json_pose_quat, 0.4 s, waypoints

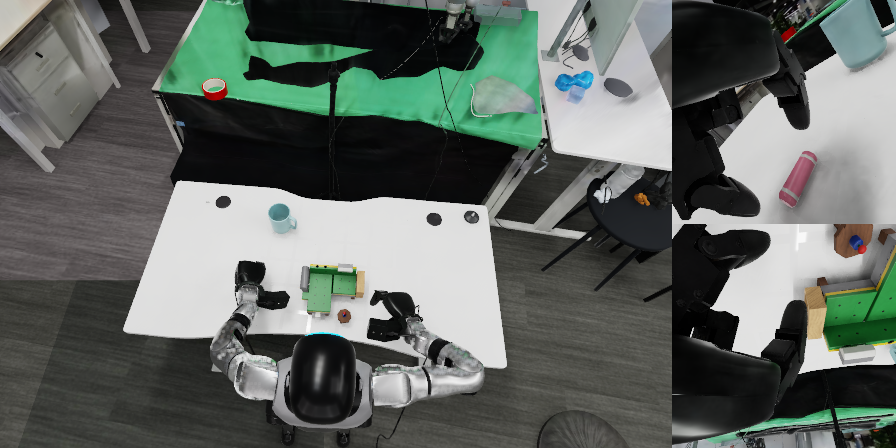R 242 -135 115, 0 49 -87, 90 38 21, 47, tips -11 55 133, -11 113 131, -48 45 63. L 347 264 42, 11 38 -92, -96 26 -1, 68, tips 2 -46 133, 0 -125 133, -40 -46 63. Camera -133 -16 1255, 51 1 -86, 5 -100 2
{"right": {"position": [0.242, -0.135, 0.115], "rotation": [0.136, -0.516, -0.819, -0.213], "gripper": 0.047, "thumb": [-0.011, 0.055, 0.133], "index": [-0.011, 0.113, 0.131], "middle": [-0.048, 0.045, 0.063]}, "left": {"position": [0.347, 0.264, 0.042], "rotation": [0.165, -0.595, 0.777, 0.120], "gripper": 0.068, "thumb": [0.002, -0.046, 0.133], "index": [0.000, -0.125, 0.133], "middle": [-0.040, -0.046, 0.063]}}

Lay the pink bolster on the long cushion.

{"right": {"position": [0.242, -0.135, 0.114], "rotation": [0.137, -0.516, -0.819, -0.212], "gripper": 0.052, "thumb": [-0.011, 0.056, 0.133]}, "left": {"position": [0.348, 0.267, 0.012], "rotation": [0.166, -0.598, 0.774, 0.122], "gripper": 0.074, "thumb": [0.002, -0.047, 0.133], "index": [0.001, -0.124, 0.133]}}
